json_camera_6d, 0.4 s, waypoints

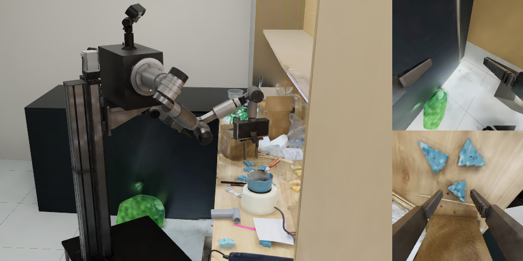R 251 118 2022, 0 94 34, -95 11 -29, 50. L -64 21 2676, 61 51 61, 54 29 -79, 92. Base. Head -39 39. Camera 852, 0 -94 -34
{"right": {"position": [0.251, 0.118, 2.022], "rotation": [0.310, 0.321, -0.895, -0.951, 0.110, -0.290], "gripper": 0.050}, "left": {"position": [-0.064, 0.021, 2.676], "rotation": [0.580, -0.808, 0.106, 0.545, 0.287, -0.788], "gripper": 0.092}, "base": [0.000, 0.000, 0.000], "head": [-0.686, 0.679]}

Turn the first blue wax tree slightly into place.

{"right": {"position": [0.251, 0.142, 2.031], "rotation": [0.311, 0.329, -0.892, -0.950, 0.114, -0.290], "gripper": 0.050}, "left": {"position": [-0.064, 0.021, 2.676], "rotation": [0.580, -0.807, 0.107, 0.546, 0.288, -0.787], "gripper": 0.092}, "base": [0.000, 0.000, -0.001], "head": [-0.686, 0.679]}
